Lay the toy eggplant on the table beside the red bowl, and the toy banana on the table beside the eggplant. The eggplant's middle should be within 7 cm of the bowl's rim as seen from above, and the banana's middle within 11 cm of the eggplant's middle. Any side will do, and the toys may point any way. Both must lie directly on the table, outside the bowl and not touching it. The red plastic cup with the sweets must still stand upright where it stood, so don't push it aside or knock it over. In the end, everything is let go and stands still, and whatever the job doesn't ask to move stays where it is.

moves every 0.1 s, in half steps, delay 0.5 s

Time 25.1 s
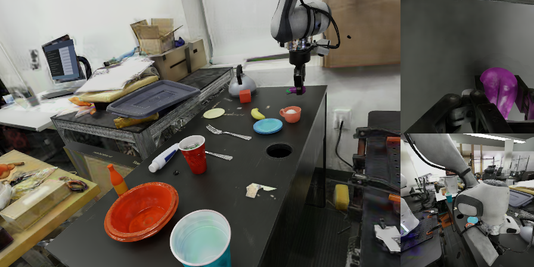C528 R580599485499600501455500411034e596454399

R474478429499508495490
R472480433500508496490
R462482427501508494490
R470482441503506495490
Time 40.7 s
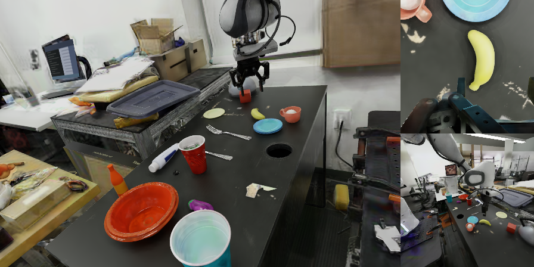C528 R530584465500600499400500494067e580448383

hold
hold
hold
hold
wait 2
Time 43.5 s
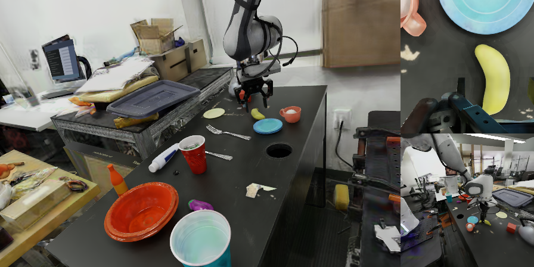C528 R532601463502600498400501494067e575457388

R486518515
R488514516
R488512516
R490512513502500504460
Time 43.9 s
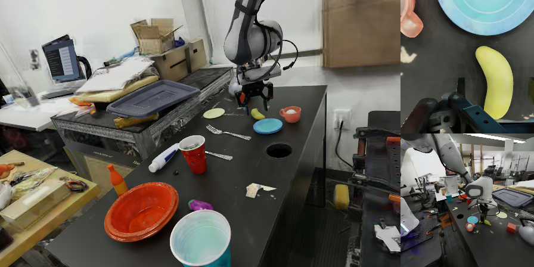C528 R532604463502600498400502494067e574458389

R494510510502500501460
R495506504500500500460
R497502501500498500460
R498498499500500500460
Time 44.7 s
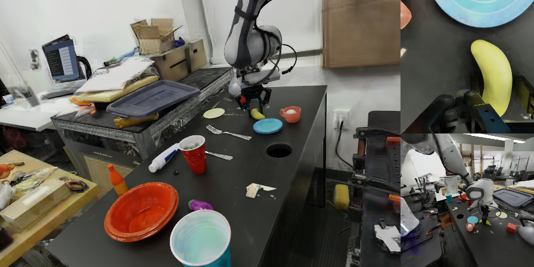C528 R531607465500600500400500493038e573461392

hold
hold
hold
hold
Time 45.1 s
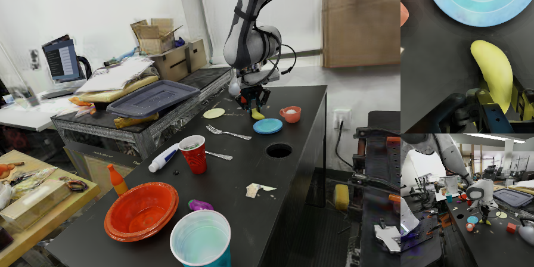C528 R530607465500600500400500493026e573461392

hold
hold
hold
hold
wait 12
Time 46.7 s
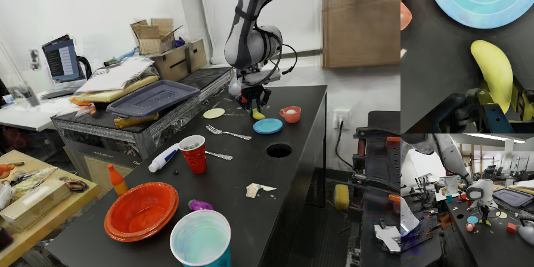C528 R531606465500600500400500493026e574460391

hold
R497478501
R499458502
R498418499
R503386495
R499364474
R496354456
R487380430499500495490
R481412413500502493490
R478440406500504493490
R492468430500504493490
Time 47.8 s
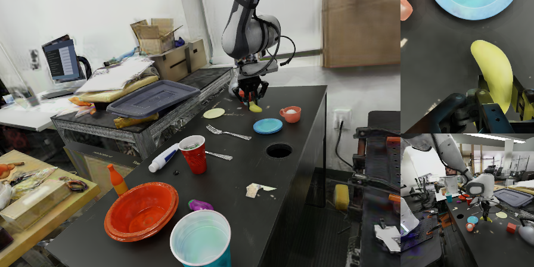C528 R529596466497600500400498493026e576455388

R490482434500506493490
R488488433500506493490
R480488423500506493490
R484490440501504494490
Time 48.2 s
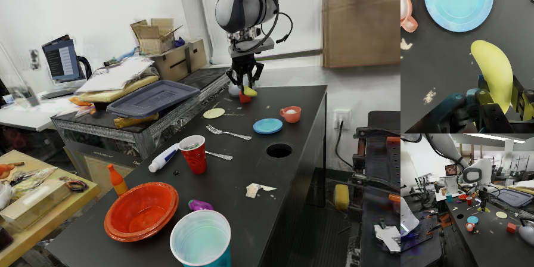C528 R524578458497600500400497491026e581445379

R480490435501504494490
R476494433502504497490
R471496423502506497490
R479496441502506497490
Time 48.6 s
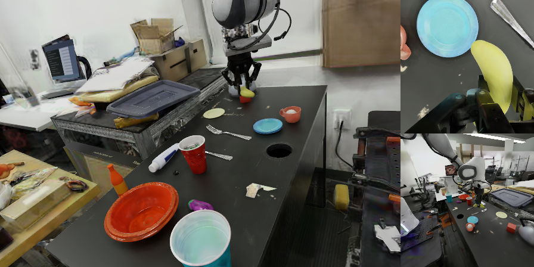C528 R521575447498600499400498491026e583441373

R475496439504504498490
R472496437504504498490
R466498427505504499490
R472498444505506499490
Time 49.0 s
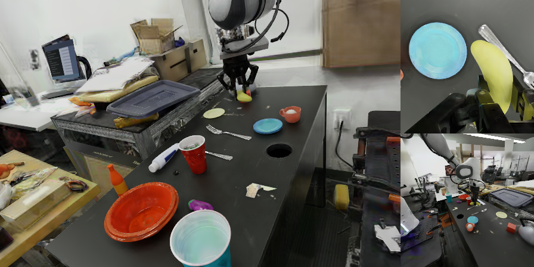C528 R516575437499600498400499491026e583439369

R471498442505506499490
R471496439504506498490
R467496430504504498490
R472496444504504498490
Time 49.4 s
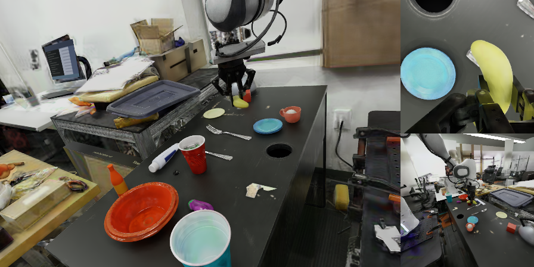C528 R512574426499600498400499491026e583437365

R471498442505504499490
R468498440505506499490
R464498431504506500490
R471498446503506499490
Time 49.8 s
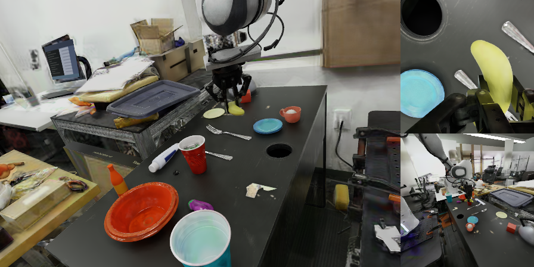C528 R507574415499600498400499491026e583436362

R469498442503504499490
R468500440504506500490
R462500430505506499490
R469500445505506499490
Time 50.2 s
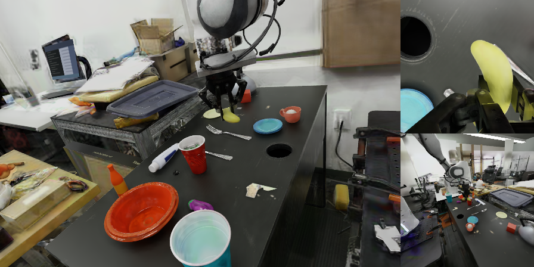C528 R502574405500600498400500491026e583436359

R469506442504504498490
R467512441503504499490
R460518433503506499490
R467518449504506498490
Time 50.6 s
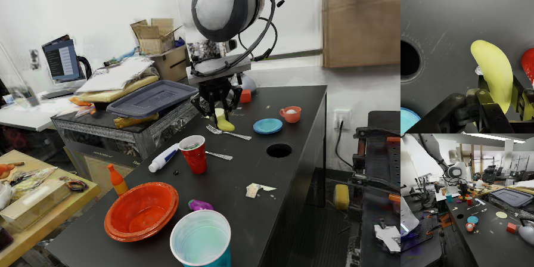C528 R498574395500600498400499491026e582436357

R466536450505506499490
R462552455505504499490
R457566450504504500490
R464556463503504499490
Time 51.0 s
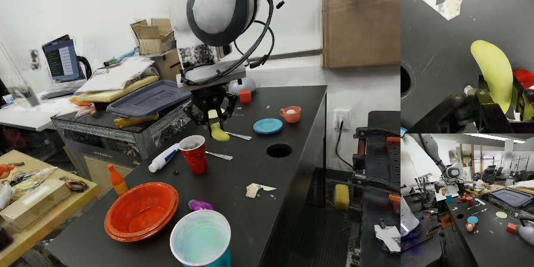C528 R493574384500600498400499491026e580436354

R466570475504506498490
R468582488504506498490
R468592495505506499490
R470582499504504500490
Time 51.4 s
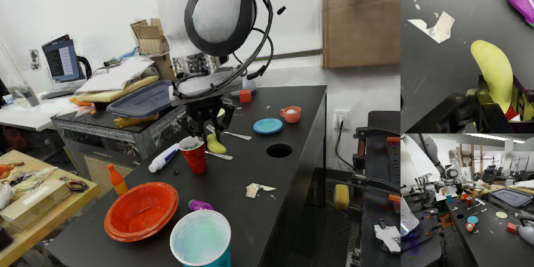C528 R490577374499600498400499491026e578437352

R474578501
R475568504
R475560507503504499490
R475554507503504499490
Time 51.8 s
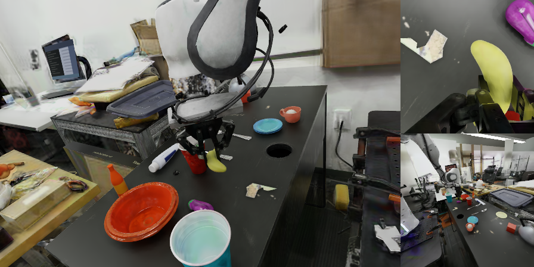C528 R488586369500600498400500491026e572440351

R477548508503504499490
R478540506
R480536507
R480534507
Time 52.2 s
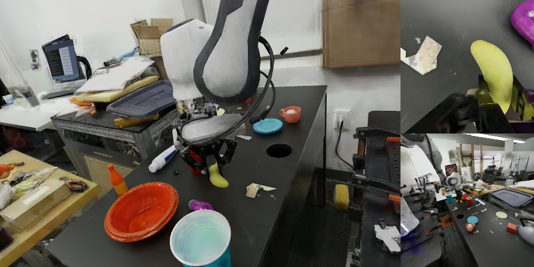C528 R488595368500600498400499491026e566445352

R481534505
R481534505
R481534505
R481528505
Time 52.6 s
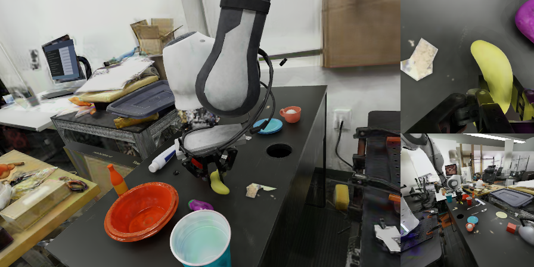C528 R487600368500600498400500491026e562448353

R481522505
R481518505503506499490
R483516506503506499490
R485514505
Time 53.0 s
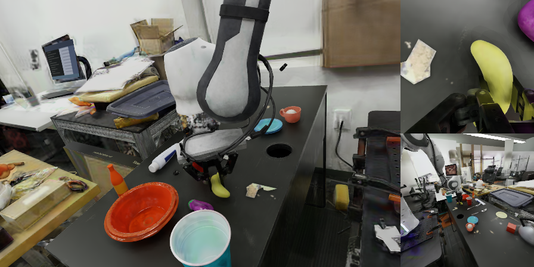C528 R487603368500600498400500491026e561450353

R491512504
R496508502
R500502504
R502498504
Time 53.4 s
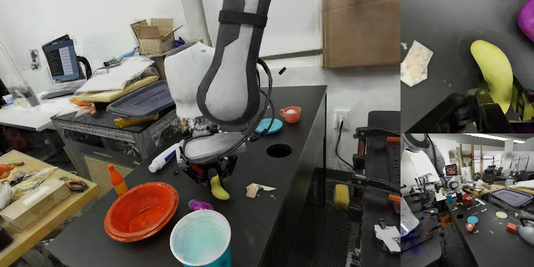C528 R486604368500600499400499492026e559451353

R502496504
R503496502
R504496500
R504496498
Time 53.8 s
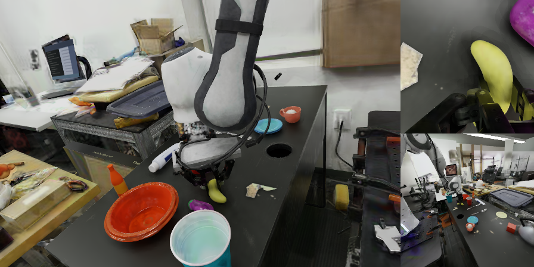C528 R485606368500600499400500494026e558453354

R504496498
R504496498
R504496500
R504496500
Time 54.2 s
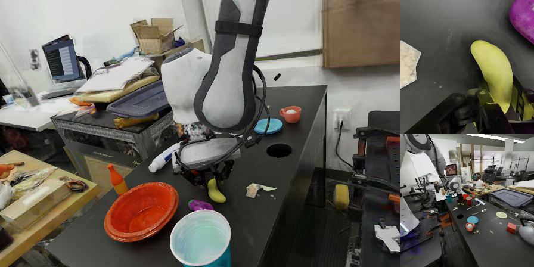C528 R484607369500600500400500494026e557453353

R504496500
R504496500
R505496499
R503496499
R503496499
R503498499
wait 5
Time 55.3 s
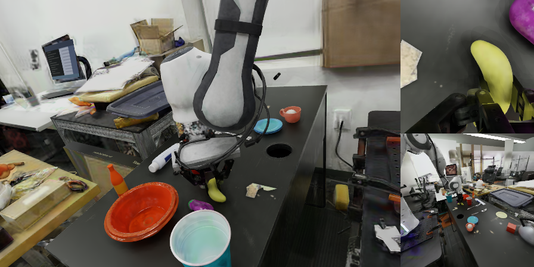C528 R484606369500600500400500494026e558453353

hold
hold
R500500500500498500528
R500500500500498500528
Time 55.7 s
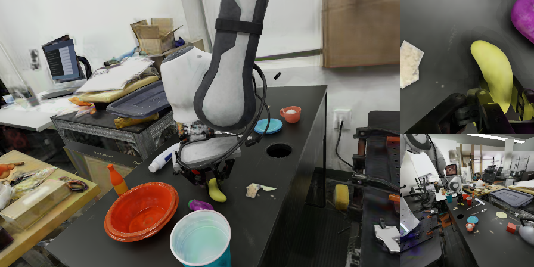C528 R485606369500600500400500494026e558453353

R500500500500498500528
R500500500500498500519
R500500500500498500510
hold
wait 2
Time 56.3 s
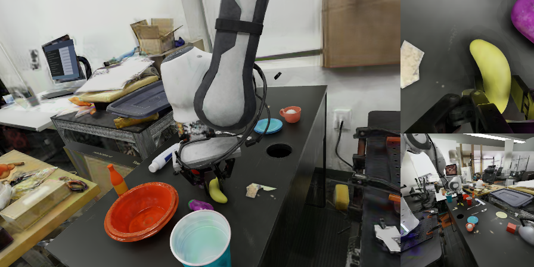C528 R485606369500600500400500494039e558453353

hold
hold
hold
hold
R500470500
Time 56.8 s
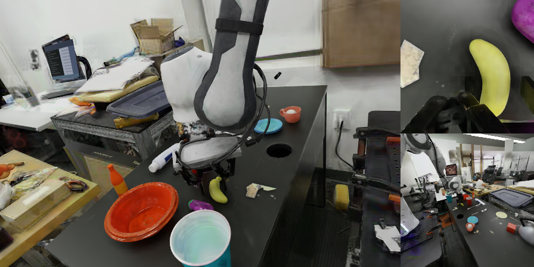C528 R485606369500600500400500493053e558453353

R500440500
R500404500
R503378499
R505372499500502500520
R509376496500502500520
R512386495500500500532
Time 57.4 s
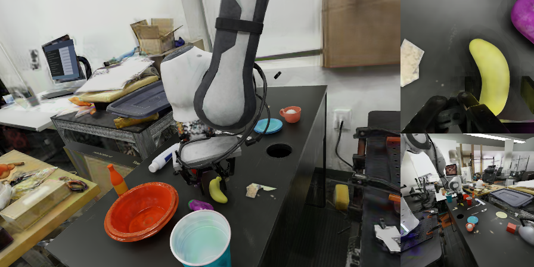C528 R485605369500600500400500493053e559452353

R512396495500500500522
R509430496500500500513
R507462495
R505488496
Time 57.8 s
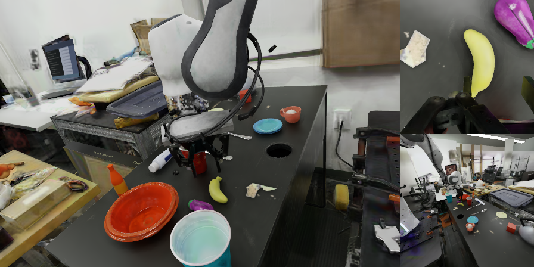C528 R483589369500600500400500493061e567444352

R502504497
R499506497
R498504496
R497504498
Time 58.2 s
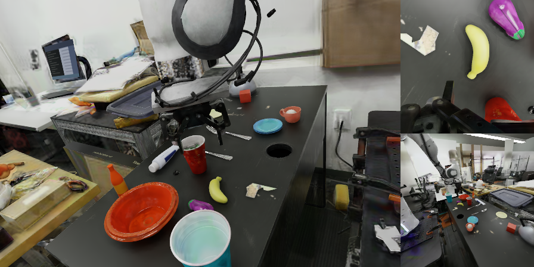C528 R484574369499600500400499493088e576437350

R497504498
R496504500
R497504501
R496504502
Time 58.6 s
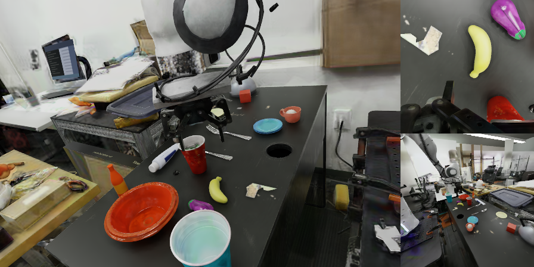C528 R485573369499600500400499493088e578436350

R496502502
R496502502
R495500501
R495500501
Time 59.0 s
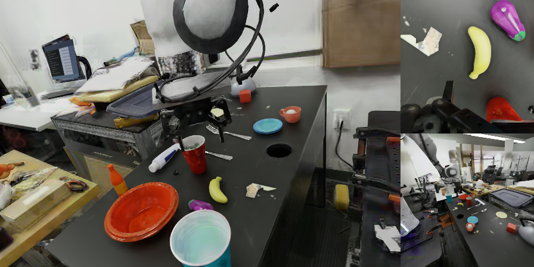C528 R485573368500600500400500493088e578436350

R495500501
R495500501
hold
hold
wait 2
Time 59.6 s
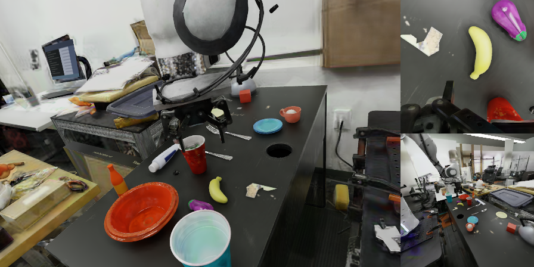C528 R485574369500600500400500493088e577436350

hold
hold
hold
hold
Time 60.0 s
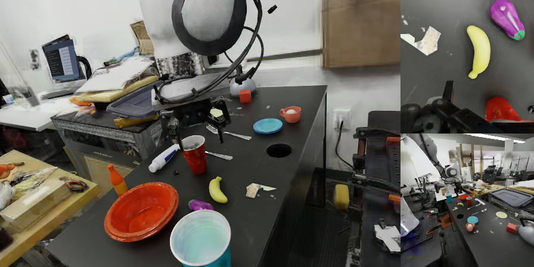C528 R485574369500600500400500493088e577437350

hold
hold
hold
hold
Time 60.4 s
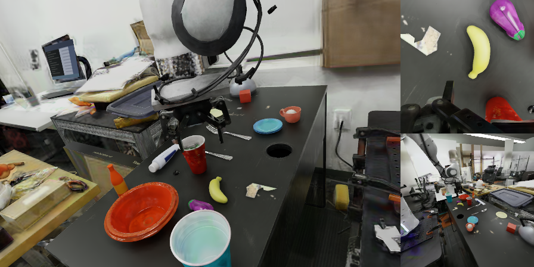C528 R485574369500600500400500493088e577437350

hold
hold
hold
hold
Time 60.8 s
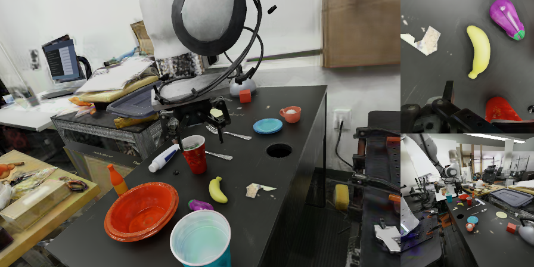C528 R485574369500600500400500493088e577437350

done
